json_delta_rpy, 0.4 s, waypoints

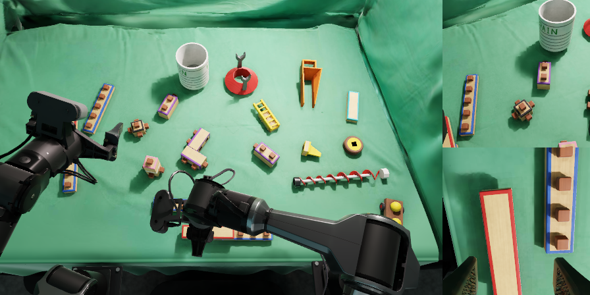R 133 34 107, 4 7 -100, 99 -13 3, 51. L 287 231 299, 80 -19 -57, -31 -94 -12, 100. Camera 0 0 851, 38 -2 -92, -2 -100 1

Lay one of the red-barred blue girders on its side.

{"right": {"position": {"x": -12.3, "y": 13.8, "z": -30.9}, "rotation": {"roll": -4.2, "pitch": 2.2, "yaw": 5.7}, "grip": 0.49}, "left": {"rotation": {"roll": -0.1, "pitch": 0.0, "yaw": 0.1}}}
